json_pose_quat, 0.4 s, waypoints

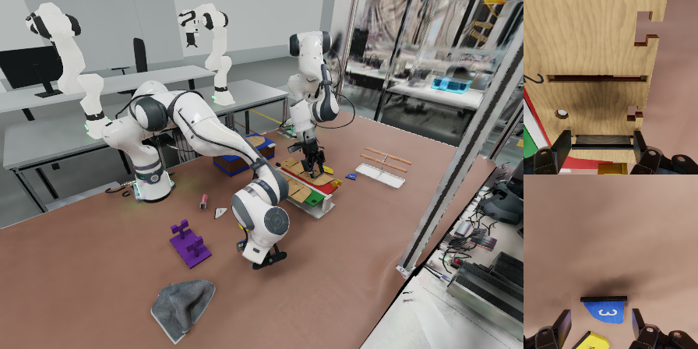R 562 -364 29, -52 14 -84, -25 -97 0, 66. L 491 95 112, 47 2 -88, -7 100 -2, 65. Camera 1050 -716 775, -63 52 -58, 64 77 0
{"right": {"position": [0.562, -0.364, 0.029], "rotation": [0.036, -0.953, 0.120, 0.276], "gripper": 0.066}, "left": {"position": [0.491, 0.095, 0.112], "rotation": [0.244, -0.035, 0.969, 0.001], "gripper": 0.065}}

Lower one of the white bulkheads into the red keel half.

{"left": {"position": [0.489, 0.106, 0.113], "rotation": [0.249, -0.031, 0.968, 0.006], "gripper": 0.055}}
